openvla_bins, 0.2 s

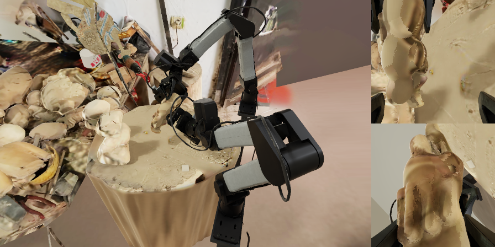R -49 -85 932, -5 80 -60, 56 52 65, 58. L -25 2 881, -54 -14 83, 67 53 52, 97. Camera 662, 1 -79 -61

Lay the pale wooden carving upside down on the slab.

127 127 128 127 128 129 46 127 123 129 129 123 134 254
